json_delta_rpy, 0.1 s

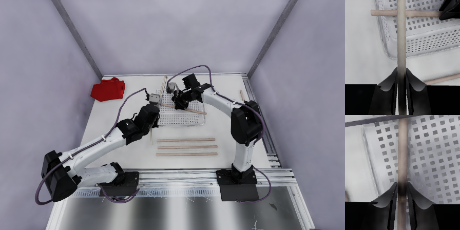R 382 -3 124, 19 68 -71, 96 -26 1, 14. L 273 115 189, 80 -16 -58, -22 -97 -3, 10. Camera -114 14 860, 51 1 -86, -1 -100 -2

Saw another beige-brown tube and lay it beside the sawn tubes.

{"right": {"grip": 0.00}, "left": {"position": {"x": -13.2, "y": 7.1, "z": -1.2}, "rotation": {"roll": 0.0, "pitch": -0.1, "yaw": -1.0}, "grip": 0.00}}
